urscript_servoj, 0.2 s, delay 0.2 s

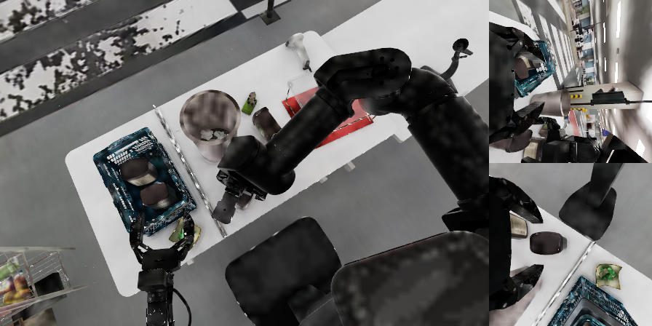R joints 87 -171 -63 -105 -36 56 39, 357 21 128, 1 0 -100, 85 53 1, 97. L joints 45 43 10 -130 27 -2 -5, 401 235 275, 89 -43 -17, -45 -88 -13, 97. Camera 208 104 956, 25 -16 -95, -54 -84 0
servoj([1.5229, -2.9813, -1.1011, -1.8341, -0.6199, 0.9689, 0.6849]) # right
rq_move(0) # right
servoj([0.7768, 0.7509, 0.1745, -2.2759, 0.4764, -0.0328, -0.0830]) # left
rq_move(0) # left

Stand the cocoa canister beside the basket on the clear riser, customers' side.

servoj([1.6501, -3.0036, -1.0733, -1.7229, -0.5347, 0.9302, 0.6726]) # right
